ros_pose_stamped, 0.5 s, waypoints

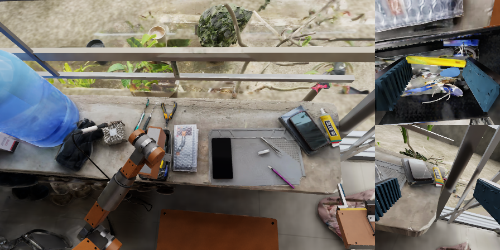R 392 -401 143, 94 -1 -35, 10 -96 27, 88. L 459 233 45, -1 1 -100, -100 9 1, 59. Camera 304 33 870, 34 12 -93, 8 -99 -10
right_pose: {position: {x: 0.3918, y: -0.4009, z: 0.1427}, orientation: {x: 0.812, y: 0.119, z: 0.565, w: 0.086}}
right_gripper: {position: 0.0880}
left_pose: {position: {x: 0.4587, y: 0.2333, z: 0.0453}, orientation: {x: 0.674, y: -0.738, z: -0.005, w: 0.000}}
left_gripper: {position: 0.0591}

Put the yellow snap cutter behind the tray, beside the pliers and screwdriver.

right_pose: {position: {x: 0.3913, y: -0.4024, z: 0.1410}, orientation: {x: 0.812, y: 0.119, z: 0.564, w: 0.087}}
left_pose: {position: {x: 0.4590, y: 0.2334, z: 0.0754}, orientation: {x: 0.677, y: -0.736, z: 0.000, w: -0.001}}
left_gripper: {position: 0.0541}
